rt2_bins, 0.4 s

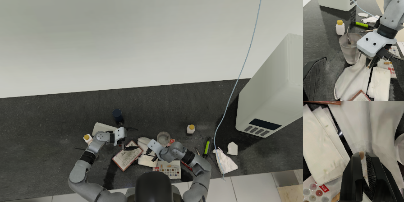R 255 -24 31, 25 30 -92, 77 -64 0, 6. L 296 74 185, 8 -95 -31, -100 -9 2, 82. Camera 14 17 1084, 48 -2 -88, -3 -100 1

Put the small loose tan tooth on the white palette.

0 128 128 129 128 128 128 255 128 128 128 128 128 128 1
